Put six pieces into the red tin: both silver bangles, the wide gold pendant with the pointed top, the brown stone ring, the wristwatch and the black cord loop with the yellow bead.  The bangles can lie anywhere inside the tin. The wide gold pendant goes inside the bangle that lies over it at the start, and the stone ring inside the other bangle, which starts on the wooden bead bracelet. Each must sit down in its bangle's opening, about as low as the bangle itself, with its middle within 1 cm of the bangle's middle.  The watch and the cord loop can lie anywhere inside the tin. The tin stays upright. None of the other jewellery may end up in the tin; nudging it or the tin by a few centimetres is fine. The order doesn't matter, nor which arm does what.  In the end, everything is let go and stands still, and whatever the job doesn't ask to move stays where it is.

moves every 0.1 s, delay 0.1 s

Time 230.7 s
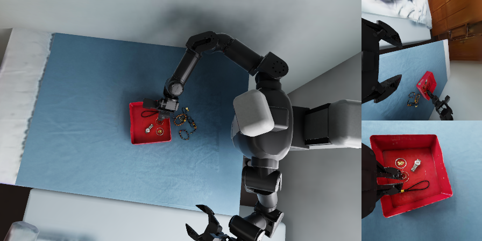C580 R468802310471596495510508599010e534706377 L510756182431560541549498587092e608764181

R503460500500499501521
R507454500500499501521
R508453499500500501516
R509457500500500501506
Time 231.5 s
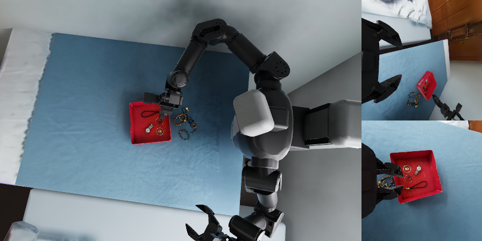C580 R472779310470595495510508599030e538696382 L510756182431560541549498587092e608764181

hold
hold
hold
hold
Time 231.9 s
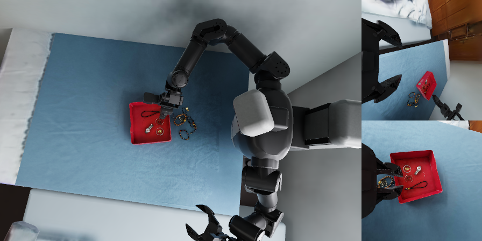C580 R472779310470595495510508599030e538696382 L510756182431560541549498587092e608764181

hold
hold
hold
hold
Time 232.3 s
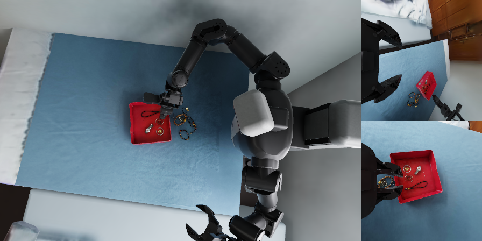C580 R472779310470595495510508599030e538696382 L510756182431560541549498587092e608764181

hold
hold
hold
hold
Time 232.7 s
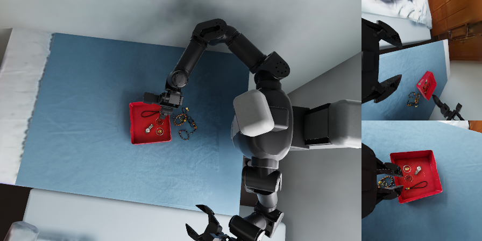C580 R472779310470595495510508599030e538696382 L510756182431560541549498587092e608764181

done
